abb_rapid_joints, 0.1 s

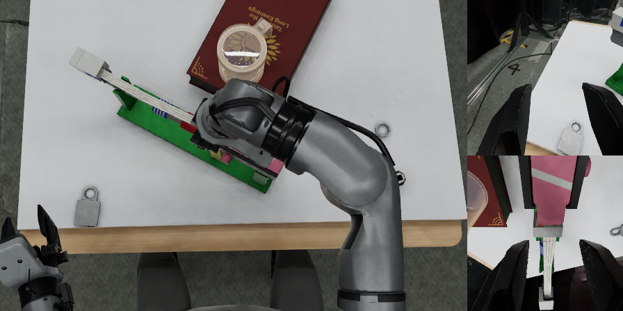R joints -98 -21 76 28 -89 -74 -4, 310 17 193, 15 18 -97, -86 50 -4, 41. L joints -24 104 -107 -44 -42 -57 78, 186 279 208, 88 32 -35, 34 -94 -1, 42. Camera 125 -11 952, 18 -1 -98, -4 -100 0
T_ROB_R: MoveAbsJ [-97.6,-21.4,76.1,28.4,-89.2,-74.0,-3.7], vmax, fine, tool0;
T_ROB_R: g_MoveTo 41.2;
T_ROB_L: MoveAbsJ [-24.2,103.7,-106.8,-44.1,-42.2,-57.2,78.0], vmax, fine, tool0;
T_ROB_L: g_MoveTo 41.5;

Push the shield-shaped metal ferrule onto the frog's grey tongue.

T_ROB_R: MoveAbsJ [-98.2,-21.5,75.6,29.5,-89.2,-73.7,-3.8], vmax, fine, tool0;
T_ROB_R: g_MoveTo 41.5;
T_ROB_L: g_MoveTo 41.6;
